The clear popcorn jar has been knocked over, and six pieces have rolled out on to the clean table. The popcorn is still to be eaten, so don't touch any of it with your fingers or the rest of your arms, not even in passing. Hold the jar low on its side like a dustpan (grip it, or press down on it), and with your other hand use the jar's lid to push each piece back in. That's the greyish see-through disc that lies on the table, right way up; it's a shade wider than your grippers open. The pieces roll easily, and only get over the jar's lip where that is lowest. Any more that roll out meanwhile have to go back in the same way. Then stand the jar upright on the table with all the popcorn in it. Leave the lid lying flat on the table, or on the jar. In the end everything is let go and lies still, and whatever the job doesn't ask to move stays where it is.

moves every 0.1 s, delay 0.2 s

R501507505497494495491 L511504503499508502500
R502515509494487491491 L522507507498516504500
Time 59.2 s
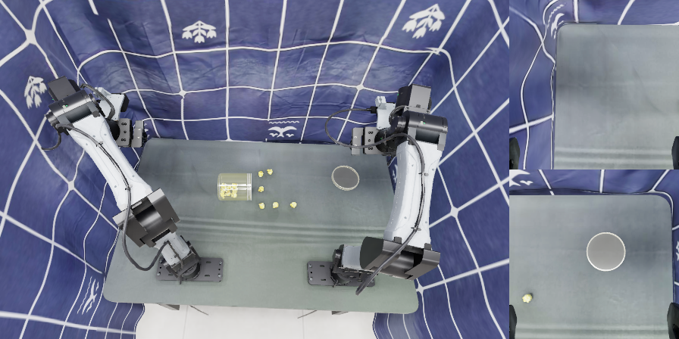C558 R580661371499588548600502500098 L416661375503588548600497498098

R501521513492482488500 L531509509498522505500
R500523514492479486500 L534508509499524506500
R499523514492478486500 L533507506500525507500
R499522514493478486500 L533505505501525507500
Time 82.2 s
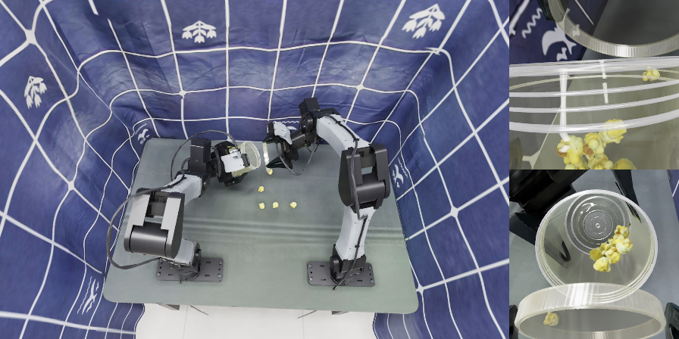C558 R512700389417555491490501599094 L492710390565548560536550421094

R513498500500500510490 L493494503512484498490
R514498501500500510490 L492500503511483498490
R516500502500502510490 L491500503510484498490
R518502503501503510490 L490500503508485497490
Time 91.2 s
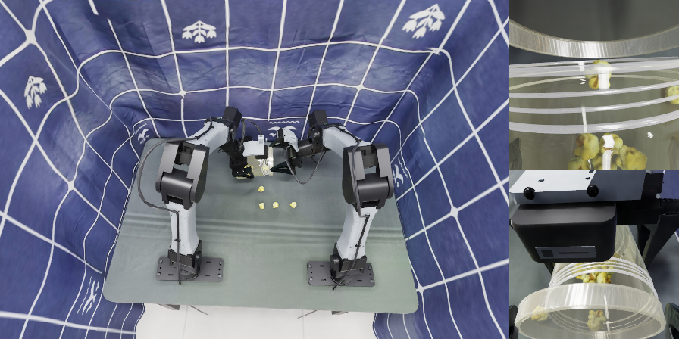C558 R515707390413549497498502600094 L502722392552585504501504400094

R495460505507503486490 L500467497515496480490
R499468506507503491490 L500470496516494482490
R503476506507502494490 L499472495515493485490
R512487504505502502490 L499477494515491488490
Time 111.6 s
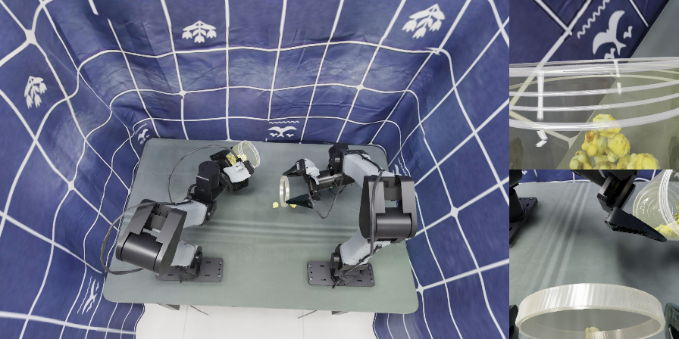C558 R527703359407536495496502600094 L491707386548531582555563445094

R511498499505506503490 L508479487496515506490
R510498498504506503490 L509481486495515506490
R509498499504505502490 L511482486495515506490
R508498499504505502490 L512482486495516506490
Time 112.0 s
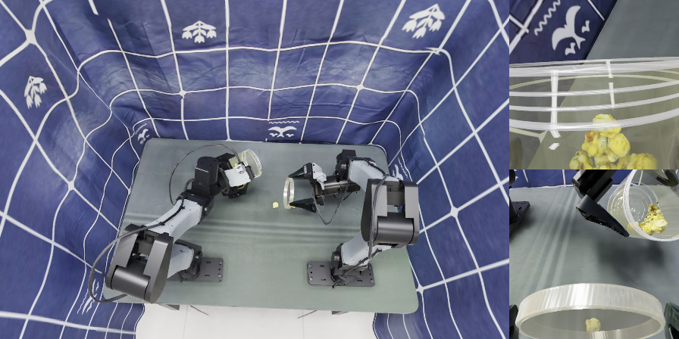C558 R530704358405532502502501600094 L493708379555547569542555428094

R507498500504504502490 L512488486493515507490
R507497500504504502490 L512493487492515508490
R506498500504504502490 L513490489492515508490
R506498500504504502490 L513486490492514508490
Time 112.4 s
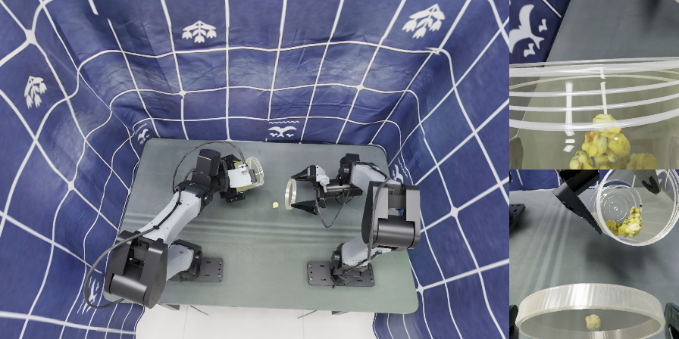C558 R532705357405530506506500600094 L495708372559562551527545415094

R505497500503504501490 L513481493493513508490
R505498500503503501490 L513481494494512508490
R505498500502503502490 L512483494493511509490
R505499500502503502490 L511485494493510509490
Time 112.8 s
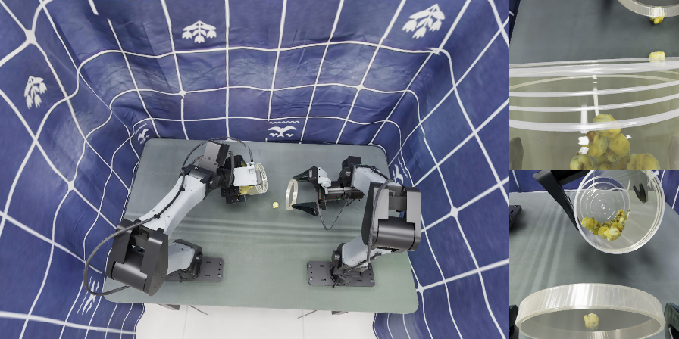C558 R533705357405529509508498600094 L499706367557576532511531406094

R505500500502503502490 L511486496492508510490
R505501500502503502490 L511488497492507511490
R503502500501503502490 L509504499493505512490
R501504500499502502490 L506518500495503512490
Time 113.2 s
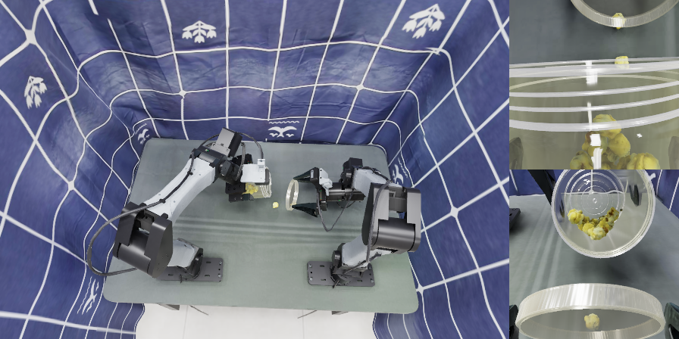C558 R533705357404527510510499599094 L503703362551585513498517401094

R501503500 L501519500496500509490
R499505500497501501490 L498519498496499509490
R498508500 L497517498496499508490
R498509499497501501490 L497519496496499509490
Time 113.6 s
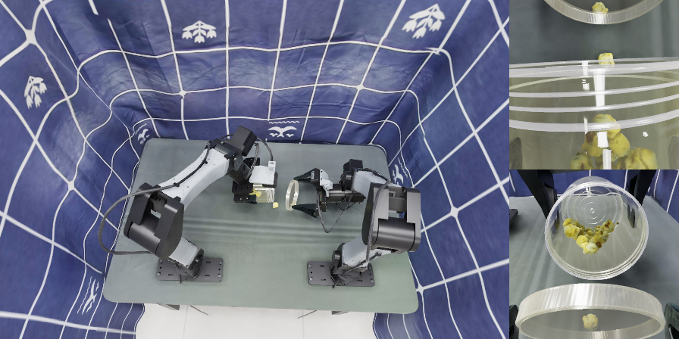C558 R533706357404525512511497599094 L505708361542591505491509401094

R497507497496501501490 L496516497496499507490
R496507497496501501490 L496514497497498506490
R496507498495501501490 L496513497498498506490
R497506497495501501490 L497513496498499506490
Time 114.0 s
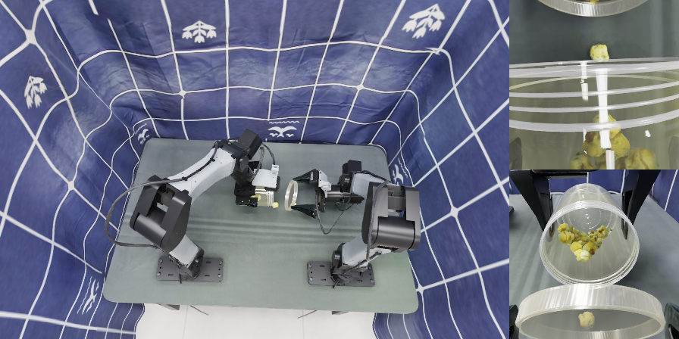C558 R533708358404525513512496599094 L505713360535594501491504401094

R497506498495501501490 L496513497498499506490
R497506498496500501490 L496514497498499505490
R497507498496500501490 L496513497498499505490
R498506498497500501490 L496512497499499505490
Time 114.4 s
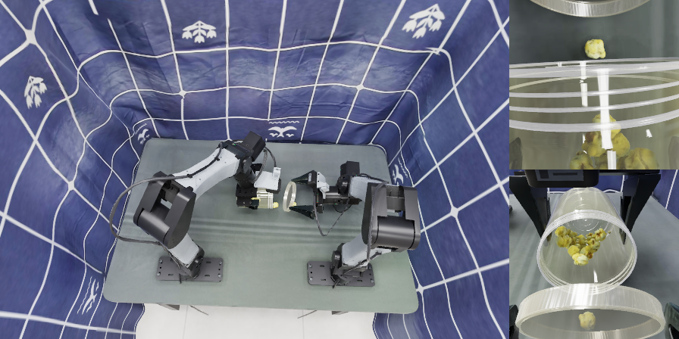C558 R532710358404524513512497599094 L506716360531595499491502400094

R499504497497501501490 L495510497499499504490
R499502498 L495508497499499503490
R500501498 L495507497
L495507497
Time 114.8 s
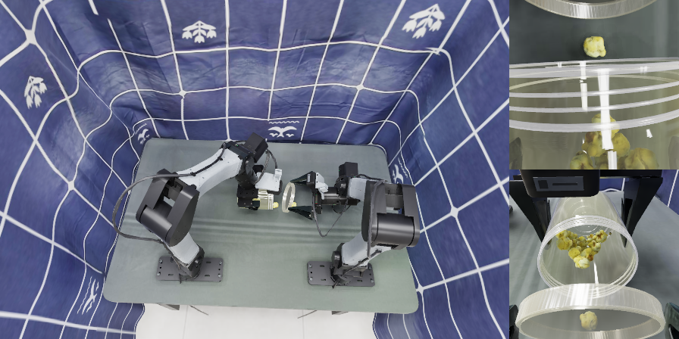C558 R531712358404524512512499599094 L506718360528596499491502400094

L495507497
L495507497
L495507497
L496506497
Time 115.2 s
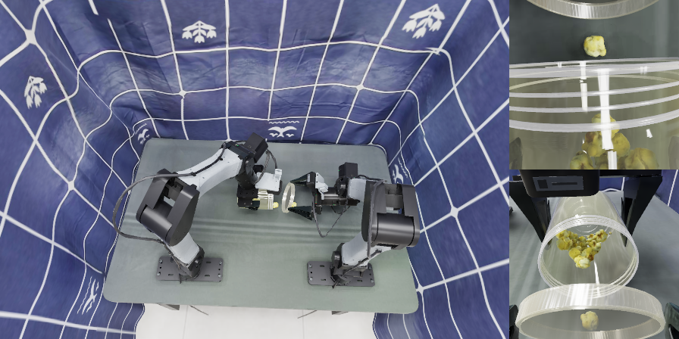C558 R531712358404524512513500599094 L506718359528596499491501400094

L497504498
L497504498
L497504498
L497504498
L497504498
L497504498
L497503498
L498502499
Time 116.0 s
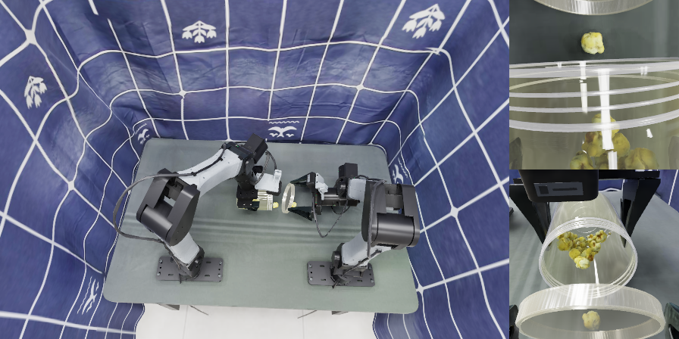C558 R531712357404524512513501599094 L505719359527596498491501400094

hold
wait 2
R499506500 L501506500501499504490
R498512500500499500490 L502511500502499507490
R498517499 L503514499503499510490
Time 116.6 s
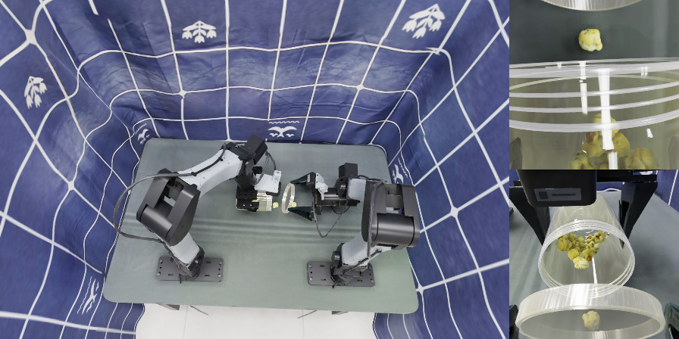C558 R531712357404524512513500599094 L505719359526596498491501400094

R497520499497498500490 L501514499504499511490
R495517498498497500490 L500510501504498509490
R494513498499497500490 L498507502503498507490
R489508499500495500490 L498504502502498504490
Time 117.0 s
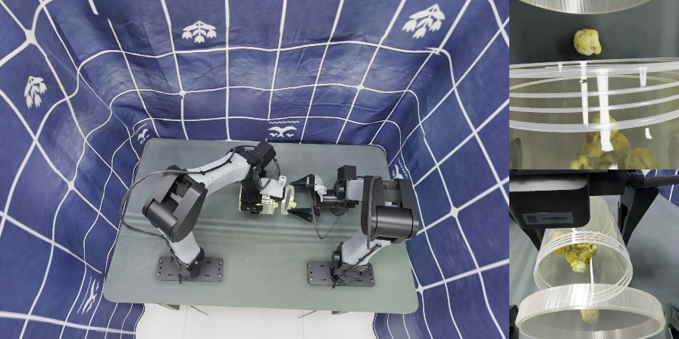C558 R531716358404523512513501599094 L506724358518598501490502400094

R485506499499494500490 L499502502502499503490
R484504499497494501490 L499501501
R485502500496496501490
R488499501495497502490 L499501501
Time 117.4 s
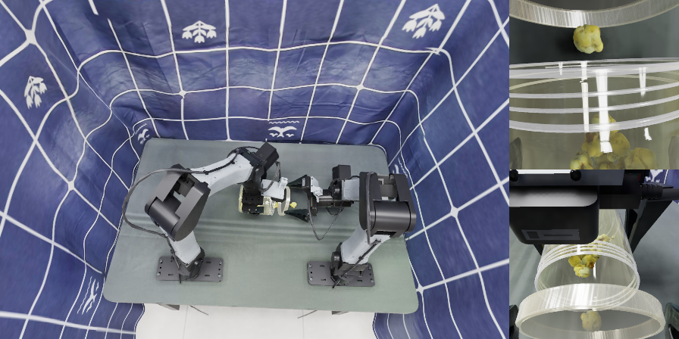C558 R527718357403523508507497600094 L506725358515599502492503400094

R489498499493497503490 L499501502
R493499501495498501490 L500497503502501495490
R496501503498499498490 L501493504502501488490
R497497506501499494490 L500492502501502484490
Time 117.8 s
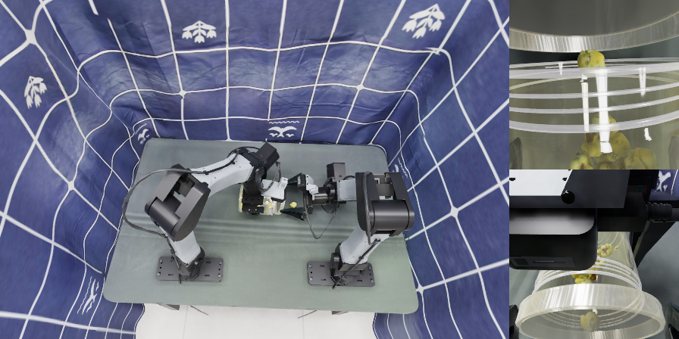C558 R524717358402521504504498600094 L506725358515599502492504400094

R497492509504499492490 L500491501500503482490
R496483512507500487490 L503487500500504481490
R495478512508501483490 L504484499500504480490
R495479510506501481490 L505482498500504479490
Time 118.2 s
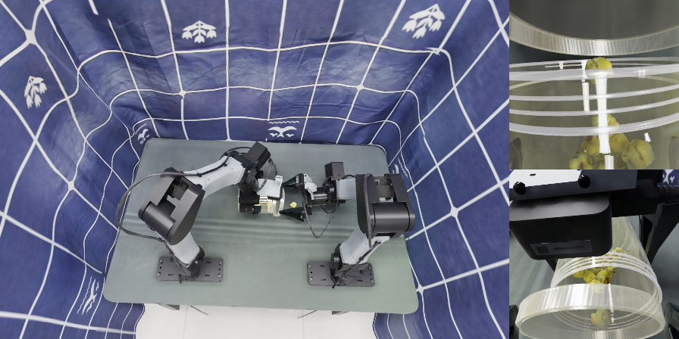C558 R523715357403524502503504600094 L506725359527596503494505400094

R496482511505502480490 L506482498500505478490
R495483512504502480490 L506481498501505477490
R494480512504502480490 L506480497501505477490
R493474514505503480490 L505477498505503476490
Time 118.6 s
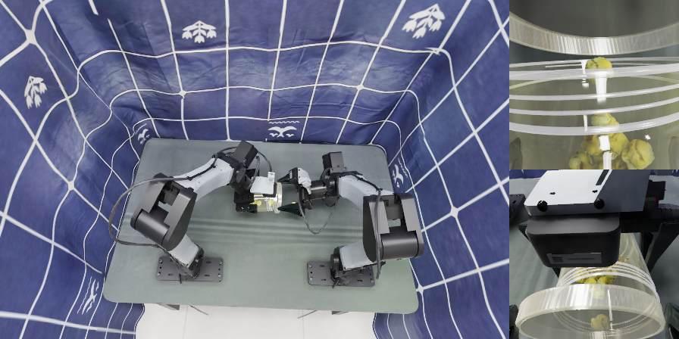C558 R521708356408539501502501600094 L506723360543590503494506400094

R493470516505503481490 L505474499508501476490
R494472517504503482490 L503472501511499477490
R495477518504503484490 L502472501512497479490
R499485517504503489490 L500475504513495482490
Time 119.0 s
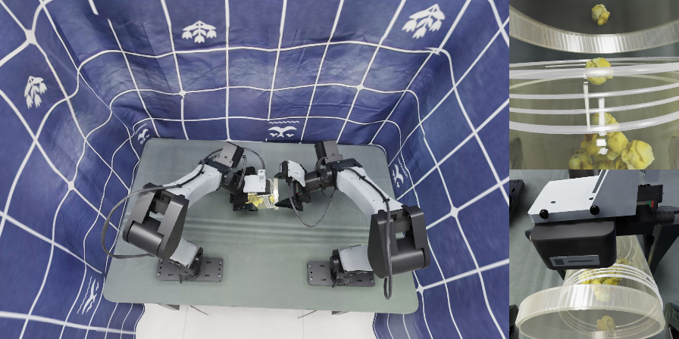C558 R518700356416555500501502600094 L506719361561579508497512401094

R502491516504503493490 L498477506514492485490
R510501509502502499490 L496481513514490488490
R516506504500501505490 L494484518514489490490
R520509502499500510490 L493491525512487493490
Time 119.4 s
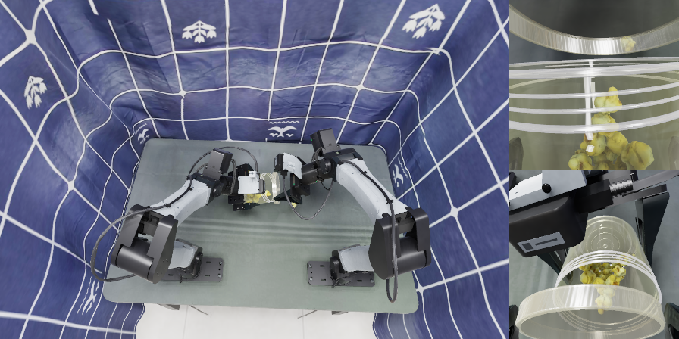C558 R518695358422562502503501600094 L506713363573564526506531405094

R521512499499498513490 L490498528510486495490
R517509500501497513490 L489499532510485496490
R515506500502496512490 L488501534511484497490
R513504499503497510490 L488499535512483497490
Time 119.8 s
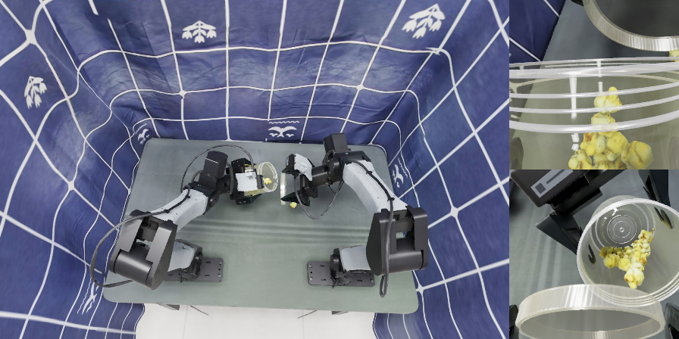C558 R525698359417555503507504600094 L506709372575550544520546414094

R513504500504498509490 L487499535512483497490
R515505500504500508490 L488498534511483497490
R517507500504501508490 L490498532511484497490
R519508499504504507490 L491496523509486496490
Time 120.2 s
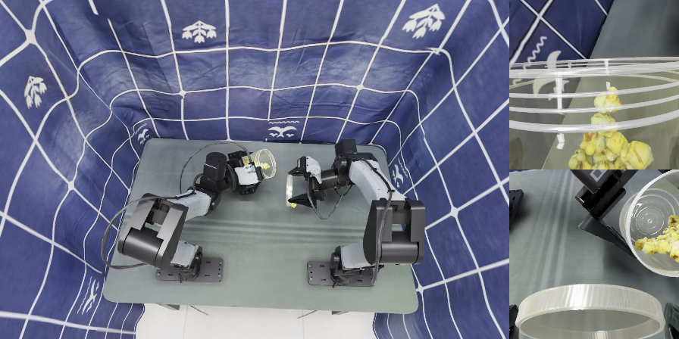C558 R530699358411546503506505600094 L504708383569536562535559427094

R520508498505505507490 L492495515506488495490
R521505496506507506490 L496491503503495498490
R521503496507508505490 L500488497502501500490
R519503496507508504490 L504484492499507503490
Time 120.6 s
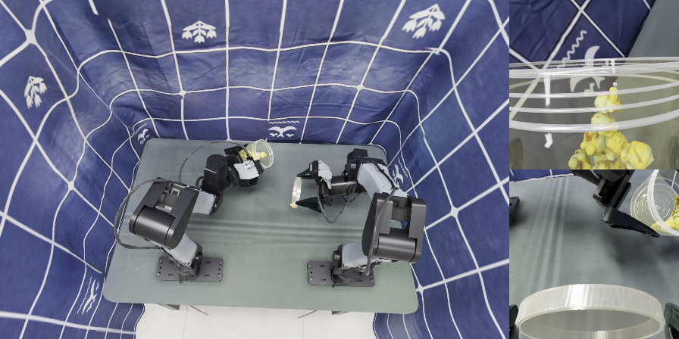C558 R536701357409540510513505599094 L502706390562525574546565439094

R517502497507508503490 L508478491499511505490
R514502497507507503490 L513474491499515506490
R512503497505507502490 L518468493501518506490
R509502498505506502490 L519469491501519507490
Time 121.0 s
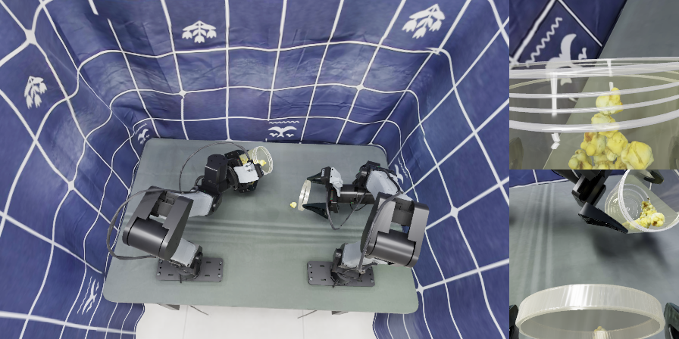C558 R543702356409535521523503597094 L503710385564538567539559429094

R508502498504505502490 L520471490501520507490
R508502500504504501490 L520477491499519508490
R508502500504504501490 L521482490497520508490
R506502499503504501490 L521483491497519508490
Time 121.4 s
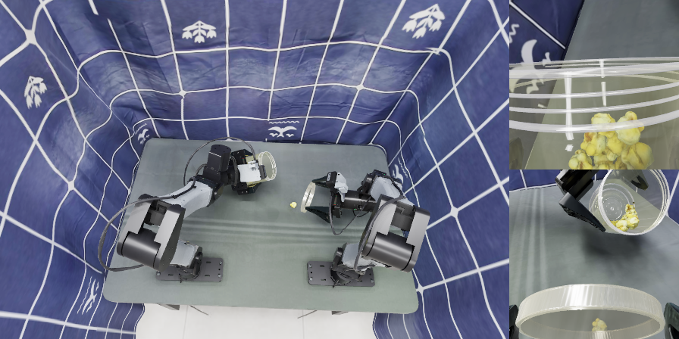C558 R545703354410532528530501595094 L506710380568553550521551416094

R505502499502504502490 L520484492497518508490
R505502499502503501490 L520480494498517509490
R505501501503503501490 L520475497498516509490
R504502501503502501490 L520473499498515509490
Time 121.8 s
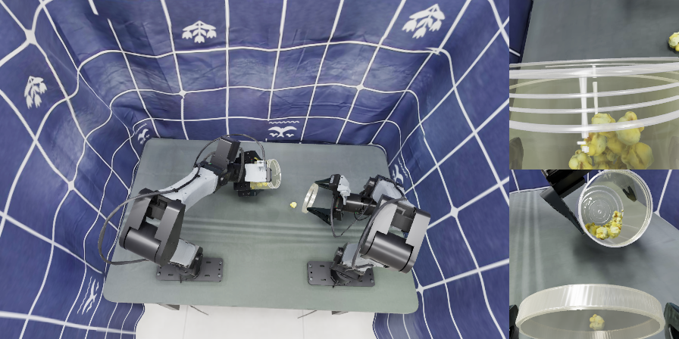C558 R547704354410530533535501594094 L510711374567568529501539408094

R503502500502502502490 L519473500498514510490
R503501500503502502490 L519475499498513510490
R503500500503502502490 L519477499498513511490
R503500501503502502490 L518479499498511512490
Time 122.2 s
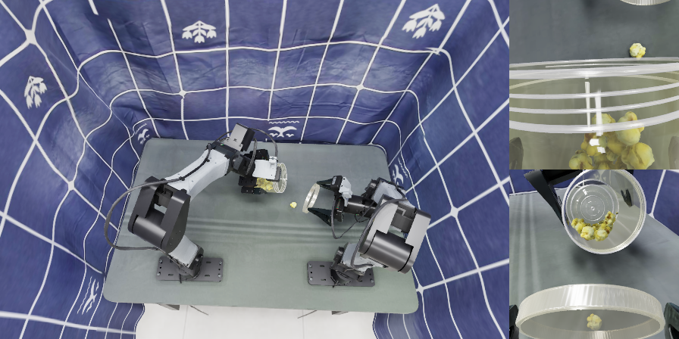C558 R548704354411528536537499593094 L515707370560579510483525405094

R503500501503502502490 L517481499498510512490
R502503502 L514498500499507512490
R501506503 L511513501500504511490
R501506503 L506514502500502509490
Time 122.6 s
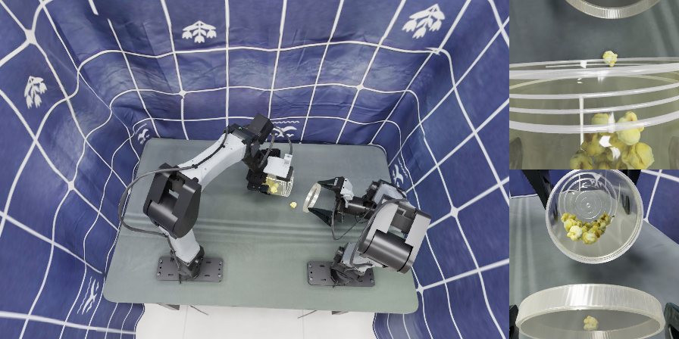C558 R548703354411525538539497592094 L520704366547588496469512406094

R499509502 L503514501500500508490
R498511502497500502490 L503511502500500507490
R497512501495500503490 L503511500500500507490
R496510500495499503490 L502509500500500505490
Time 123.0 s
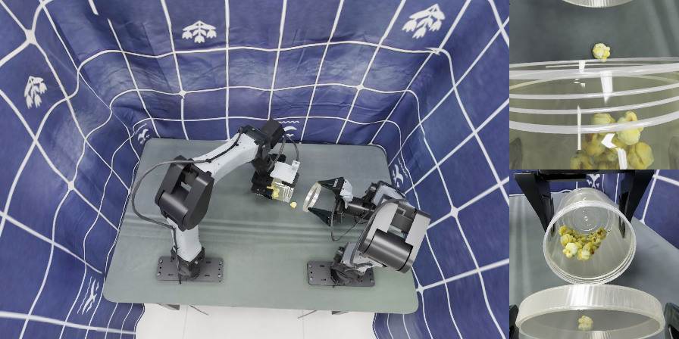C558 R549705354412524540540494591094 L521711365537593492465506406094

R495510500495499502490 L502506501501500504490
R495510501496499502490 L501505501500500503490
R495509500495499502490 L501507500500500504490
R495509499495499503490 L502506500500500503490
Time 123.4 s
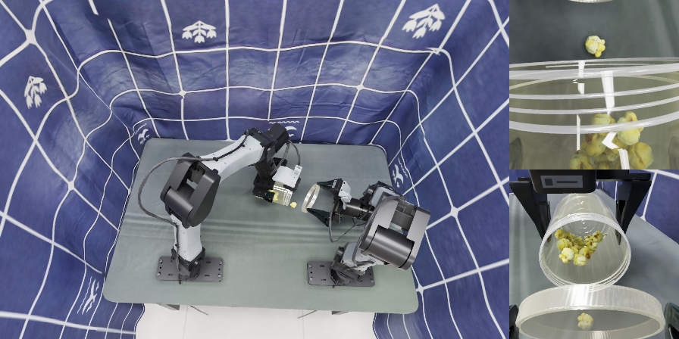C558 R548708355411524540540495592094 L521715364531595491465503407094

R496509500495500502490 L502506500500500503490
R496510500495500502490 L502506500500500503490
R496508499495499502490 L502506500
R497505499496499502490 L502502500
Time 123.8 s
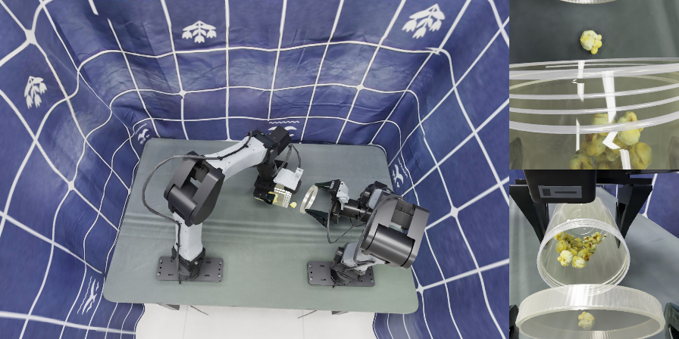C558 R547710355411524540540497592094 L521718364527596490464501407094

R498504499497499501490
R498503500
R498503500
R498503500
